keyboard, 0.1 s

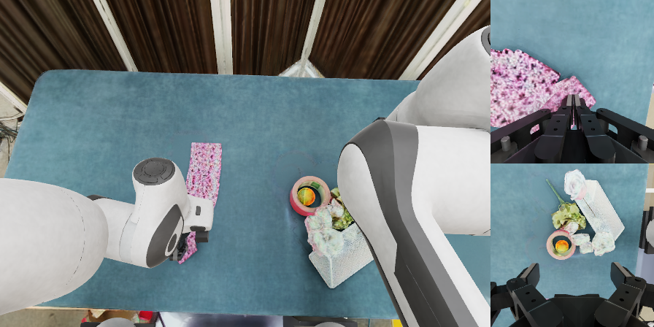R 221 527 173, -1 100 0, -4 0 -100, 85. L -147 818 87, 0 96 -28, 0 -28 -96, 1. Camera 846, 1 94 35, 100 -1 0

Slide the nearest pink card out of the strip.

L> d2 r1 w1 x1
